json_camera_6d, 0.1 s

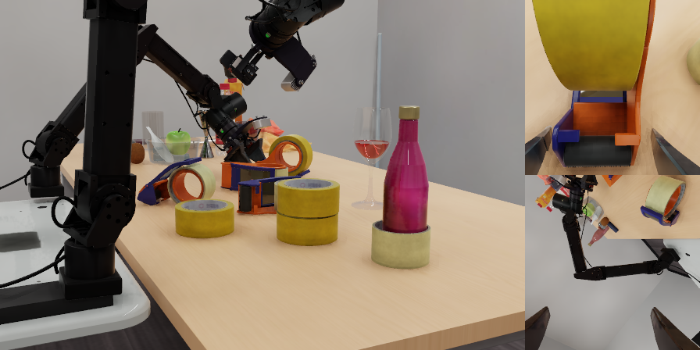R -32 -206 1034, -43 22 88, -51 74 -43, 87. L -10 -23 1551, 66 74 -16, -38 14 -91, 85. Camera 288, 0 -98 -18
{"right": {"position": [-0.032, -0.206, 1.034], "rotation": [0.743, 0.637, 0.204, -0.514, 0.739, -0.435], "gripper": 0.087}, "left": {"position": [-0.010, -0.023, 1.551], "rotation": [0.650, -0.661, -0.375, -0.381, 0.144, -0.913], "gripper": 0.085}}

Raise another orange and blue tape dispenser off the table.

{"right": {"position": [-0.033, -0.206, 1.034], "rotation": [0.743, 0.637, 0.205, -0.514, 0.739, -0.435], "gripper": 0.088}, "left": {"position": [-0.027, -0.053, 1.552], "rotation": [0.654, -0.652, -0.383, -0.385, 0.149, -0.911], "gripper": 0.086}}
